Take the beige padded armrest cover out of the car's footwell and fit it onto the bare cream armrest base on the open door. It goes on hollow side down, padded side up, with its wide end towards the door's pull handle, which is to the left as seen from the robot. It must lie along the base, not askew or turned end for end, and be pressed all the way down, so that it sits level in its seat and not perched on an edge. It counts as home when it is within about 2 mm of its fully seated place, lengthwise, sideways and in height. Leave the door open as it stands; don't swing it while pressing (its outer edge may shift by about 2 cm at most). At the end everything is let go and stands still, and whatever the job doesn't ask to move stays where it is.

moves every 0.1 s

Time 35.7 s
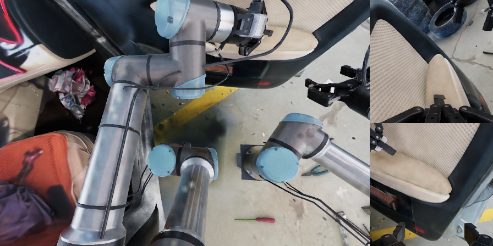C574 R576619306480564574595494530088 L542608336575560527477563426001

L500506501
L500508501
L500508501
L500508501
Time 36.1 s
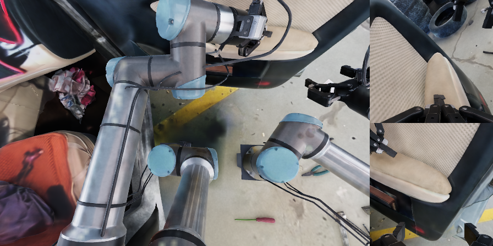C574 R576619306480564574595494530088 L542610336575560527477563426001

L500507501
L500506501
L500506501
L500505500
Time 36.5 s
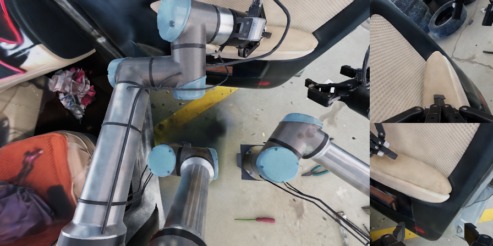C574 R576619306480564574595494530088 L542611337575560527477563426001

L500505500
L500505500
L500505500
L500505500
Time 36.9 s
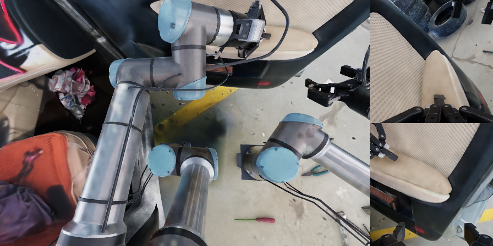C574 R576619306480564574595494530088 L542612337575560527477563426001

L500505500
L500505501
L500504501
L500505501
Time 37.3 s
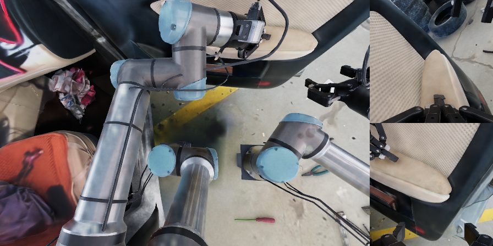C574 R576619306480564574595494530088 L542613337575560528477563426001

L500505501
L499504500
L499503500
L499502500
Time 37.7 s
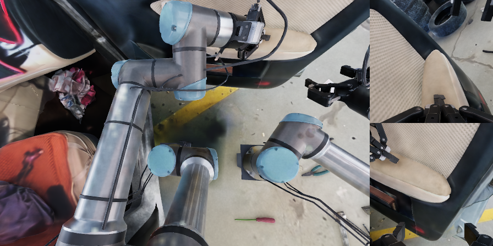C574 R576619306480564574595494530088 L542614337575560527477563426001

hold
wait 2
L499495497
L499490494
L498484492
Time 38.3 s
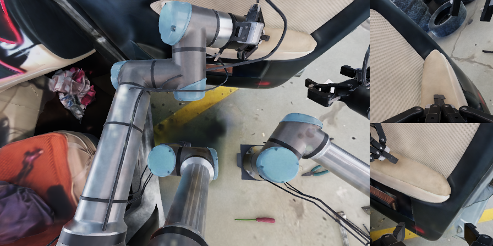C574 R576619306480564574595494530088 L542614336575560527477563426001

L498480491
L497478490
L497477490
L495479488
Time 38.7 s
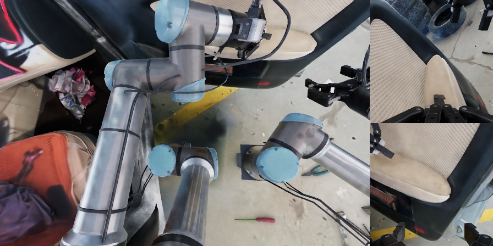C574 R576619306480564574595494530088 L541609334575560527477563426001

L493481486
L491483484
L490484482
L490485482
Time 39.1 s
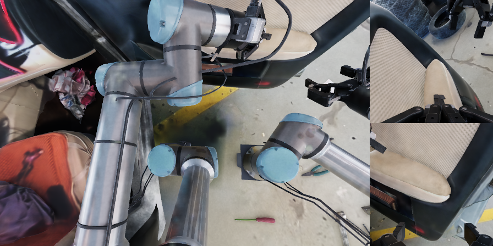C574 R576619306480564574595494530088 L539605330575560527477563426001

L490485482
L492488486
L494492490
L497495494
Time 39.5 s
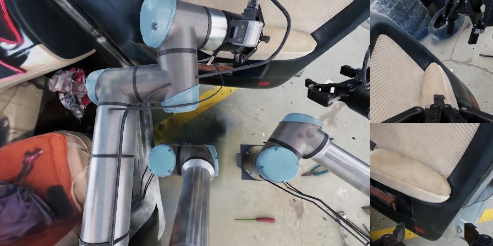C574 R576619306480564574595494530088 L537602327575560527477563426001

L498497497
L499498498
L500498499
hold
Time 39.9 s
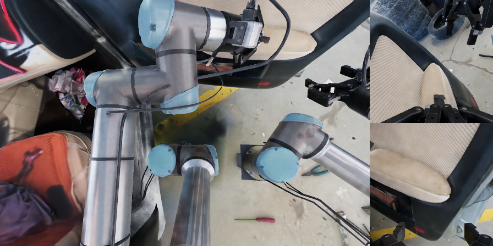C574 R576619306480564574595494530088 L537602326575560527477563426001

hold
hold
hold
hold
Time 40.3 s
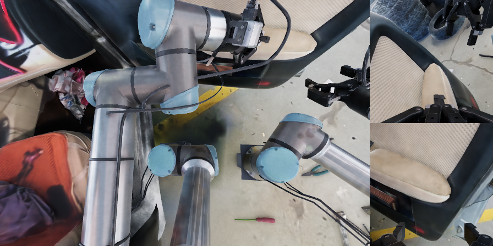C574 R576619306480564574595494530088 L537602326575560527477563426001

hold
hold
hold
hold
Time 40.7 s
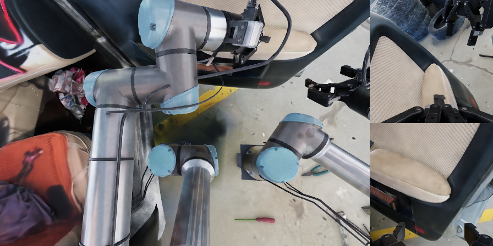C574 R576619306480564574595494530088 L537601326575560527477563426001

hold
hold
hold
hold
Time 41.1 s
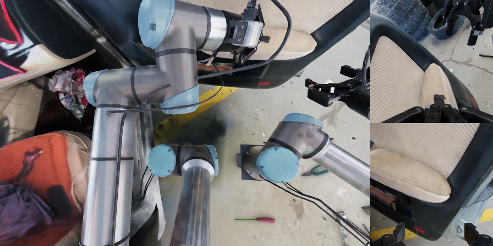C574 R576619306480564574595494530088 L537602326575560527477563426001

done
